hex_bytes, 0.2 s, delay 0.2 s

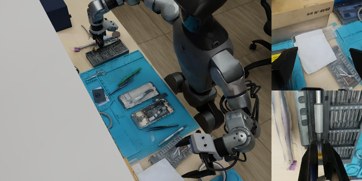R -160 816 844, 1 100 0, 49 -1 -87, 5. L 130 698 270, -80 59 -6, -10 -3 99, 82. Camera 857, 0 81 59, 100 0 0

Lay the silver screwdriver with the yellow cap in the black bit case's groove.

80B7F18177F87F77FDFFF800800800800800800000
